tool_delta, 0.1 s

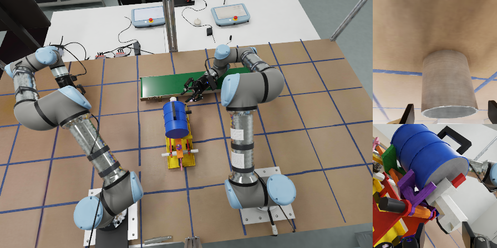R -26 869 564, -74 -2 -68, -46 -72 52, 48. L -670 946 572, 25 71 -66, 94 -1 35, 87. Camera 1019, -2 91 42, 100 2 0

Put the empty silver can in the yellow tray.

R500500500500500500499 L501499508500500500501
